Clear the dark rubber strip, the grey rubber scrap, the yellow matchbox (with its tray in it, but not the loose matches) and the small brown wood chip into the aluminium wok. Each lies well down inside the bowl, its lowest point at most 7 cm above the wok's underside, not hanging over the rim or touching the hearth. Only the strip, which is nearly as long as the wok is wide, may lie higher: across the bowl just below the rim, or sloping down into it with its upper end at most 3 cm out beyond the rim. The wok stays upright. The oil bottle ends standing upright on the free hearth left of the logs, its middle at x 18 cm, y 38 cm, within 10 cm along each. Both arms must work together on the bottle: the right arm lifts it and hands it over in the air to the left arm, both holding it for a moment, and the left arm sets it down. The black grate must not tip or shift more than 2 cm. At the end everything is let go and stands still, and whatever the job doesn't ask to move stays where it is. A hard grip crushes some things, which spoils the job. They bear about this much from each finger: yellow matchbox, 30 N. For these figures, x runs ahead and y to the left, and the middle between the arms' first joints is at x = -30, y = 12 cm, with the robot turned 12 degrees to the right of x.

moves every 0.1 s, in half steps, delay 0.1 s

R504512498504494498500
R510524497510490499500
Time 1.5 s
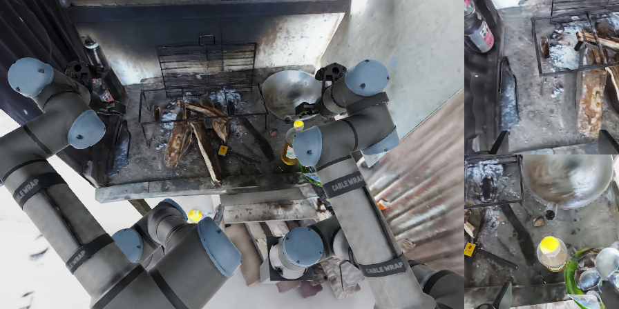C558 R567657386498589545600501503088 L401655383500588547600500500088

R523554492522476496500
R533578489532466497500
R541606487544456498500
R547624486552448498500
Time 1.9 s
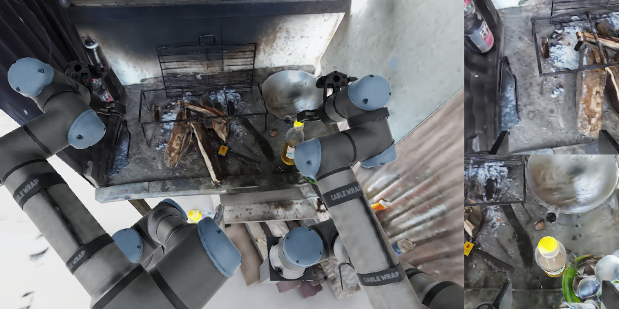C558 R570664386493585553599499514088 L401655383500588547600500500088

R549638488558444503500
R549646488560444505500
R545650494559444511500
R540652499557446513500
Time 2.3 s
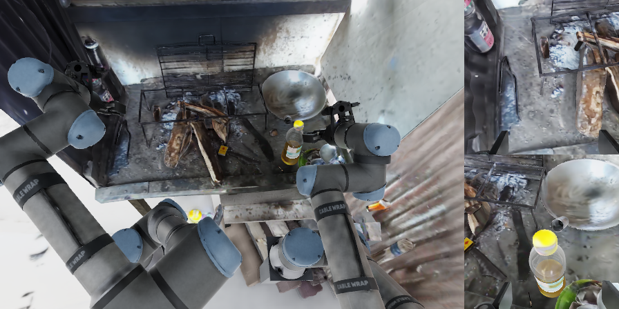C558 R575679385480573566594497533088 L401655383500588547600500500088

R525642512549454514500
R512630521543460516500
R500600526531472511500
R492576527519482508500
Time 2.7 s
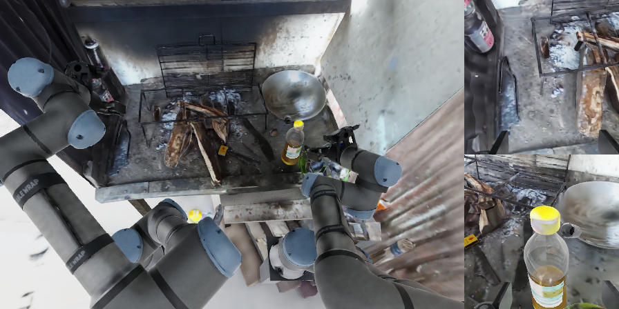C558 R578696387462556573586493550088 L401655383500588547600500500088

R492548519512490505500
R493528513506494502500
R495514508
R498506504
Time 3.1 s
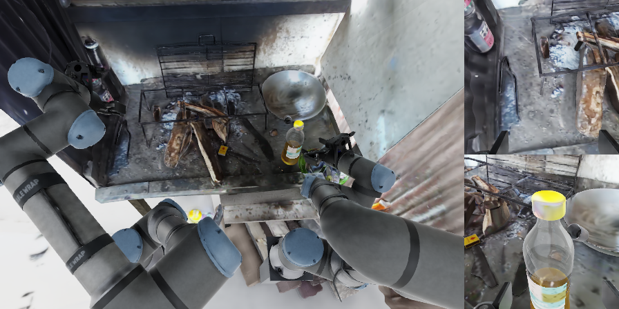C558 R577703390456550574583492555088 L401655383500588547600500500088

hold
hold
hold
hold
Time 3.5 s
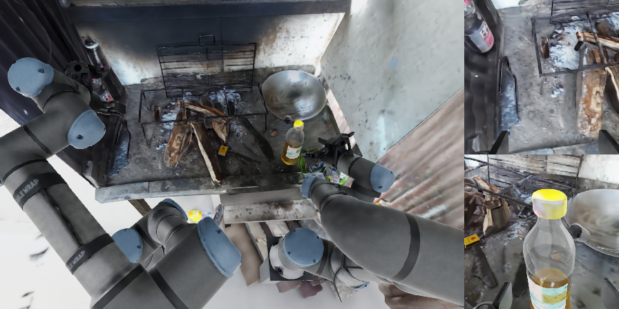C558 R577704390455550574583492555088 L401655383500588547600500500088

hold
R489512511
R478522524502500500500
R457544555
R441562583
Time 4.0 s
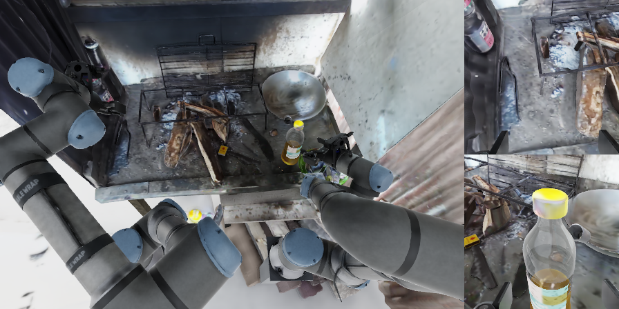C558 R576705392455550574583492555088 L401655383500588547600500500088

R436566593
R438566593
R449552578
R461542561
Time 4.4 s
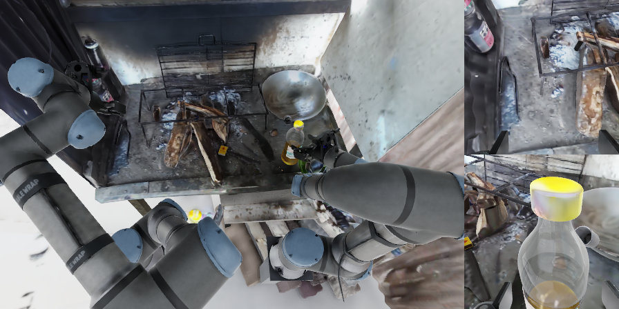C558 R569712402455549575583492555088 L401655383500588547600500500088

R475528540
R484516525
R491508513
R495504508
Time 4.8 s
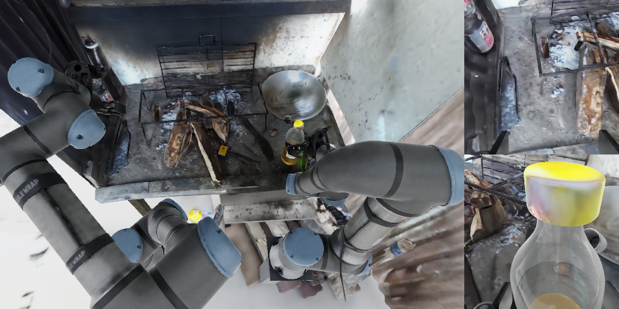C558 R566716408455549575583491555088 L401655383500588547600500500088

R498502504500502500467
R500500502500502500467
R500500502500500500467
hold
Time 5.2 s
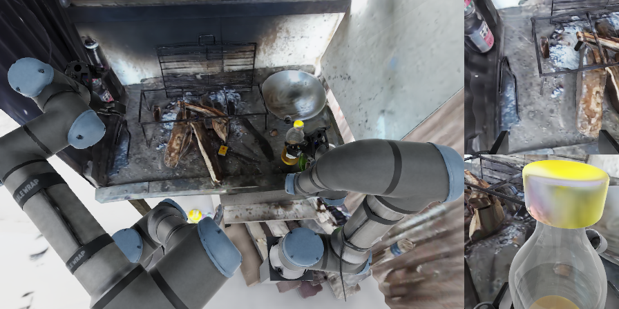C558 R565716408456549575583491555084 L401655383500588547600500500088

R500500500500500500475
R500502498500500500484
R500502498500500500485
R500502498500500500485
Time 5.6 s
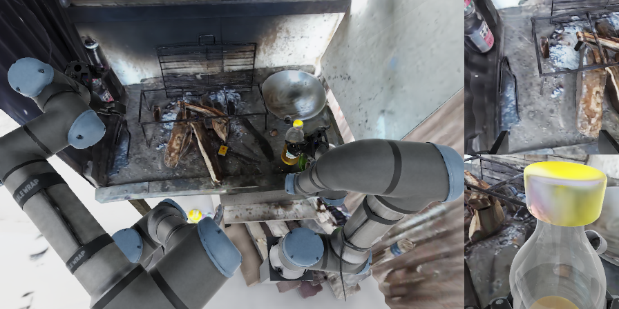C558 R565716408456549575583491555071 L401655383500588547600500500088

R494482500500498500485 L508504505504508500500
R490462501 L517508509508514501500
R472416504498492500490 L538516521516530501500
R455370506500488500490 L556524531524544502500
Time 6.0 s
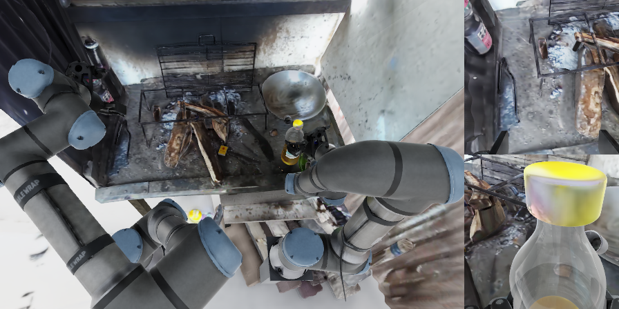C558 R565715408455549575583492555070 L402655384501588548600500497088

R429336510500482500490 L573532540530558500500
R407314512502476500490 L586538547536568499500
R374318516502470500490 L596540550539574495500
R350326518502466500490 L602542552541578493500
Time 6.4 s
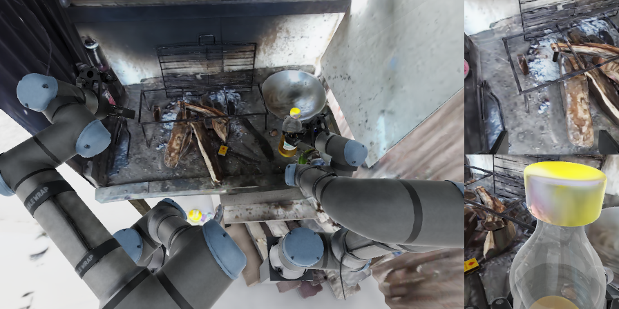C558 R557698410450550571579492561070 L410659388513582556597502476088

R322358522502460500490 L606542553541580489500
R299388526500458500490 L608544553541580485500
R283424528500454500490 L612546553538580481500
R273452530500454500490 L614546553536578477500
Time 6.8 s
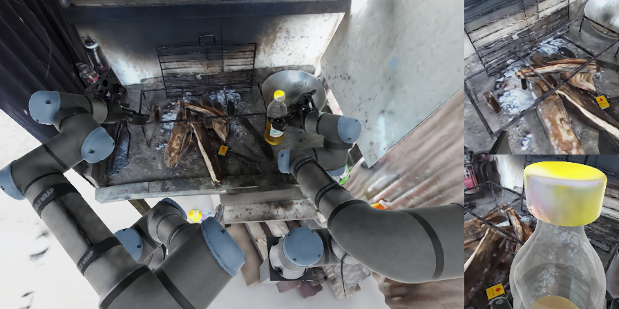C558 R534679413438549561567492574070 L424665395539569561581505442088

R269472527500452500490 L618548552532578473500
R267486525500452500490 L620548552531578468500
R286492517500454500490 L626550552527578466500
R305496508502458500490 L630552553523578464500
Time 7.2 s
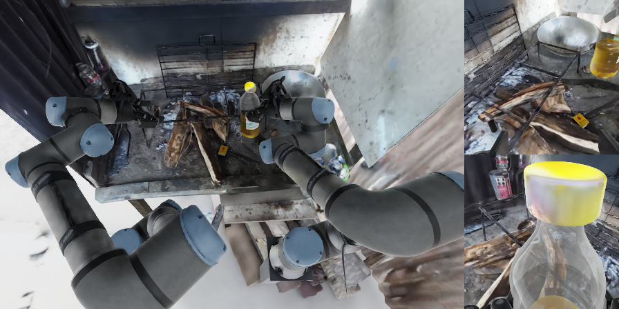C558 R510677417429550550553492584070 L436670401562557553562506422088

R347498502502466502490 L636552553519576463500
R384500497502472502490 L644556554517574461500
R424498496502482502490 L642554550513564465500
R456498496500488500490 L639552545508556471500
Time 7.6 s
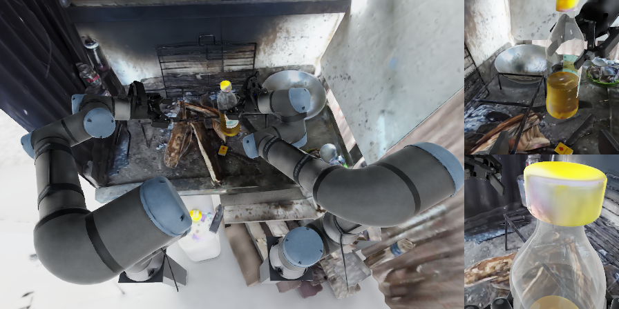C558 R489677417422549538539492592070 L455677408586540531531506405088

R476496498500494500490 L613544535506540478500
R488496499 L592534526503526486500
R494496500 L561524517501514492500
R498496500 L537514509500508496500
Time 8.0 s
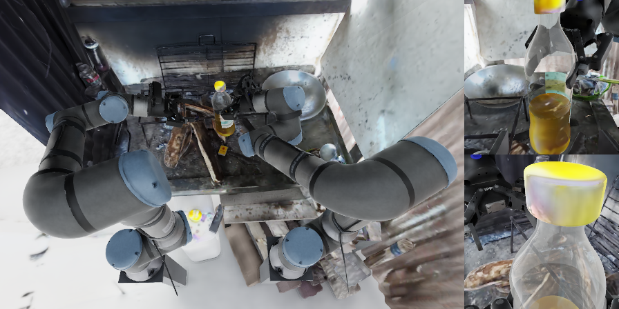C558 R486677417421549536537492593070 L468682412593532517516506402088

L520506506
L510502503
L504500502
hold
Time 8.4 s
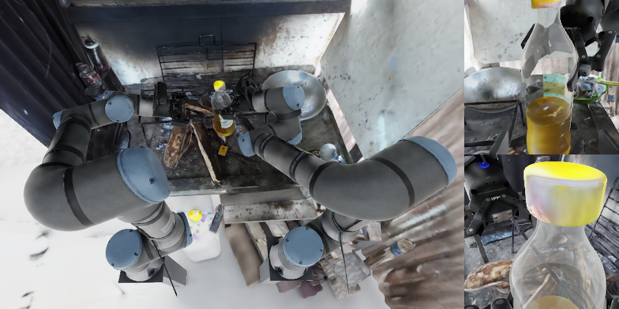C558 R486677417421549536537492593070 L470683412594531516515506401088

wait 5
L520508502
L540514505
L581530511
L617542518
L629546519
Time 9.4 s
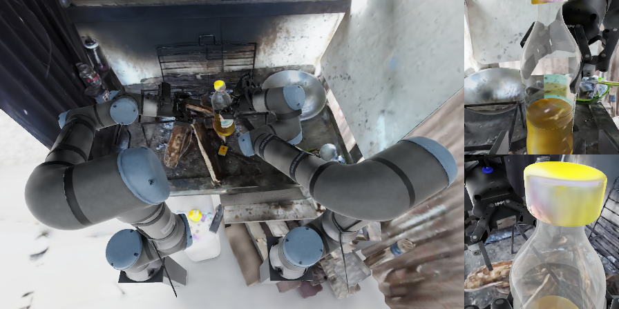C558 R486676417421549536537492593070 L476685414594532516515506401088

L631544519
L607534513
L586526507
L556518503
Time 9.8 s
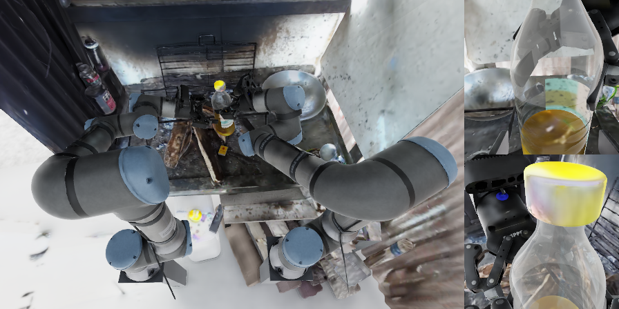C558 R486676417421549536537492593070 L489689416594532516515506401088

L534512501
L518508499
L508504499
L504502498500500500468
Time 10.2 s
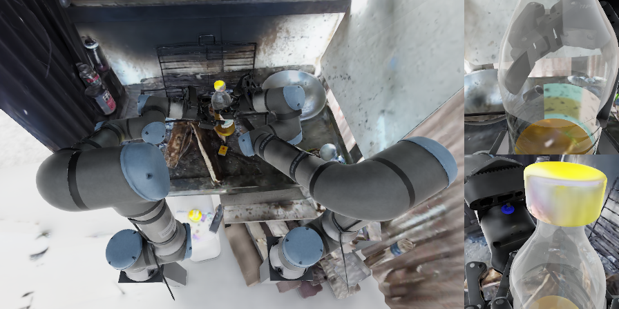C558 R486676417421549536537492593070 L494691417594531516515506401088

L502502498500500500468
L500502498500500500468
hold
L500502500500500500479
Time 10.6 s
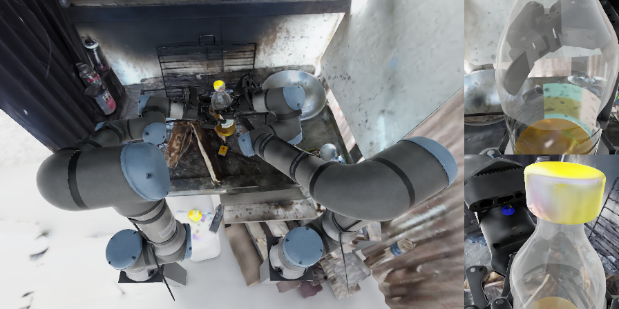C558 R486677417421549536537492593070 L495691417594531516515506401075

L500502500500500500484
L500502500500500500484
L500502500500500500484
hold
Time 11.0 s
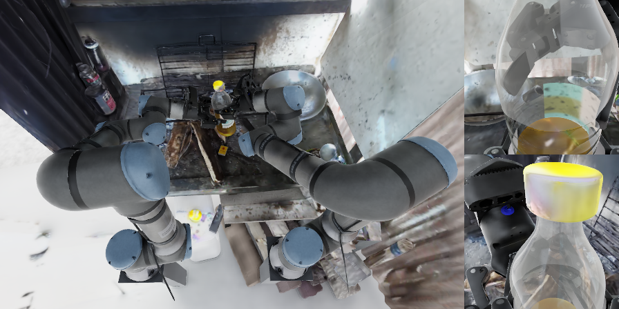C558 R486677417421549536537492593070 L495691417594531516515506401072

hold
R498500500500500500518
R498500498500500500518
R508494495500500500518
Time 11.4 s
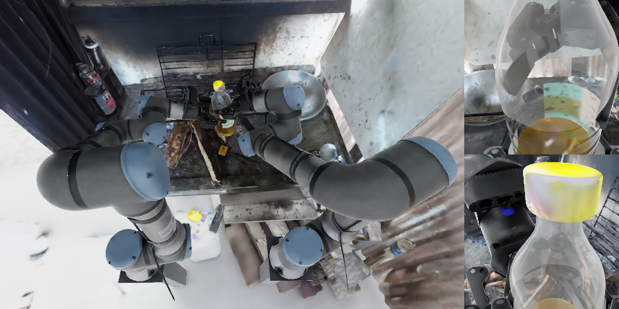C558 R486677417421549536537492593070 L495691417594531516515506401072

R517488491500500500518
R540476481500500500517
R562468473
R579464466498500496500 L480498496500494500490
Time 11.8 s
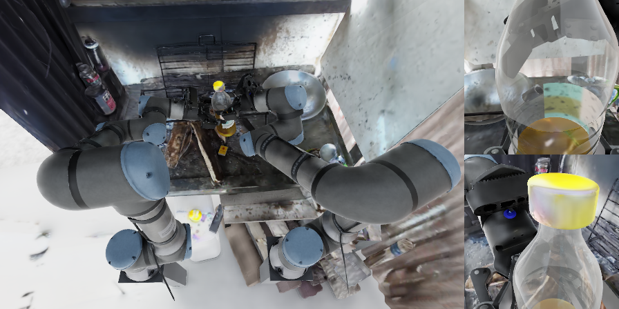C558 R488674416420549536537492593088 L495691416594531516515506401072

R587462461 L461498491500490500490
R583470465497500492500 L411498481500476500490
R575480468497500492500 L368498471500462500490
R558504475495498486500 L328500464500450500490
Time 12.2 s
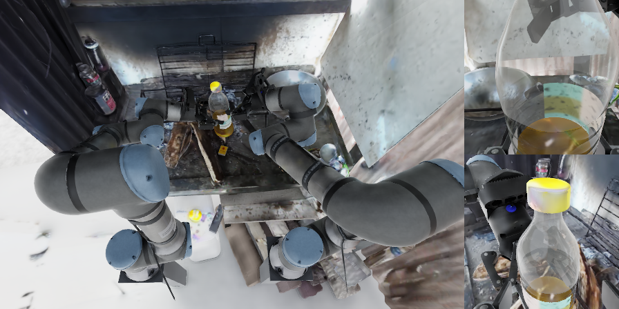C558 R497670412421550535536492593088 L490692415593531520519506402072

R546528480494498479500 L301504458500442500490
R529566488488496469500 L285506454500436500490
R519596493485496461500 L277508454500434500490
R504626500482496454500 L273510453500432500490
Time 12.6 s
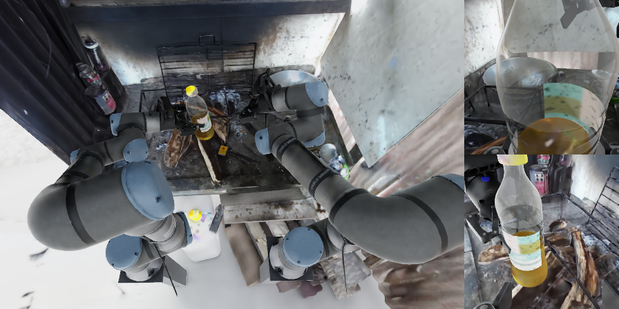C558 R503673409425557533535491593088 L468692411586531540540506409072

R494646503480496448500 L271512453500430500490
R485662507478496446500 L271524455500430500490
R479668508478496446500 L271534455500430500490
R477672508476496446500 L279560458500432500490
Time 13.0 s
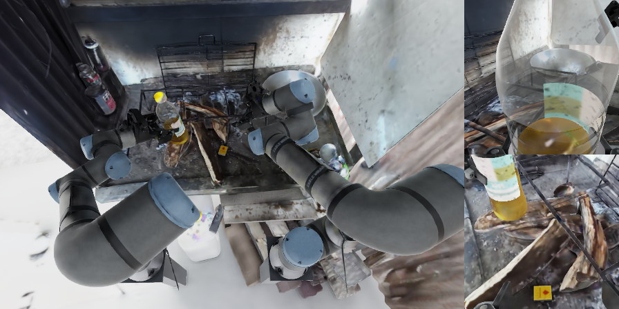C558 R502689410438573527531492595088 L440693406571531563565506424072

R475672508476496446500 L287582459500434500490
R475672508476498446477 L312616465500442500490
R475670508476498446477 L336644469500448500490
R479660508476498450477 L377650478500460502490
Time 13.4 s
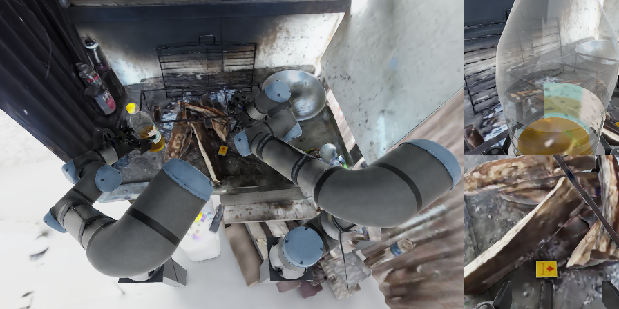C558 R499709411455588518529495596088 L414702401552531580583505444072

R481650507478500452490 L411650483500470502490
R486628505481500460484 L445628489500480500490
R488610503483500464500 L468606493500488500490
R492584501488500473500 L484580497500492500490
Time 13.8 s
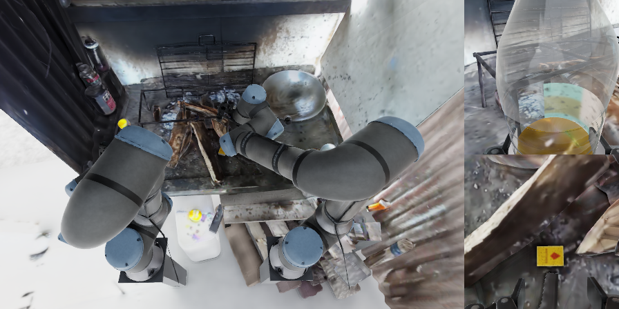C558 R496727412473596510527498596064 L402720399540532586590506456072

R494566500490500479500 L492560497
R498544500493500487500 L496540500
R500528500497500492500 L496524500
R502516500 L498512500
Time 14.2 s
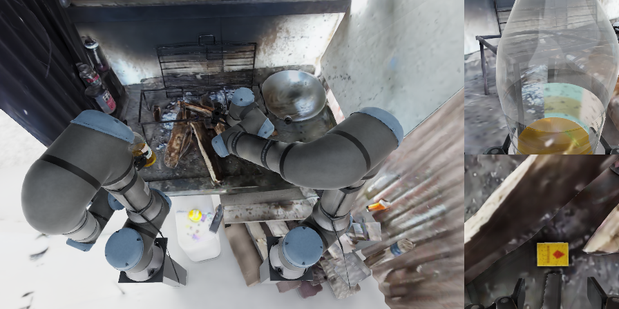C558 R495735412482598505527500596064 L400729399538532587591506458072

R504510500 L498506500
R504506500
R504504498
R504502498
